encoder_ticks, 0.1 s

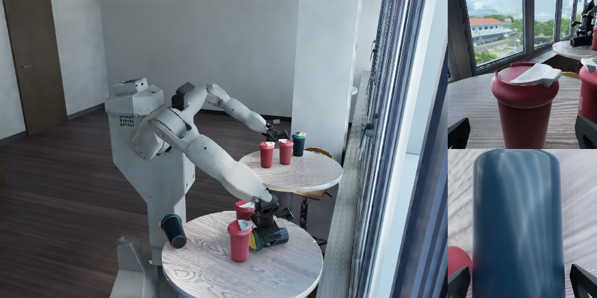R joints 40 -134 1 77 -93 -33 61, 587 -513 51, 0 40 -92, 50 -79 -34, 84. L joints -38 106 5 -86 109 -33 67, 570 457 113, 45 -89 3, -89 -45 -1, 89. Torso joints -259. Base. Head 0 32. Camera 697 -1803 871, -19 92 -34, 98 21 0
2499,518,2062,2925,993,1673,2747,84,1618,3254,2106,1073,3287,1674,2812,89,-259,0,0,2048,2048,2412

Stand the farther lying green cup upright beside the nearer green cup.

2500,518,2061,2926,992,1673,2744,58,1618,3254,2106,1073,3287,1674,2812,90,-259,0,0,2048,2048,2412
